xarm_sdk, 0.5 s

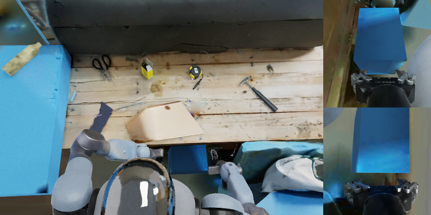R 313 -333 -190, 37 18 -91, 90 17 40, 103. L 281 -69 -189, 6 -50 -87, -99 -11 0, 88. Camera 26 -34 1364, 36 2 -93, 9 -100 1
right.set_servo_cartesian([313.3, -333.0, -190.4, 156.2, -5.7, 103.1])
right.set_gripper_position(850)
left.set_servo_cartesian([281.0, -68.6, -188.5, -179.9, -30.0, -83.7])
left.set_gripper_position(723)

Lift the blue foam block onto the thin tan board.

right.set_servo_cartesian([311.9, -309.4, -200.7, 156.3, -5.9, 103.1])
left.set_servo_cartesian([288.8, -92.7, -195.3, -180.2, -30.1, -82.8])
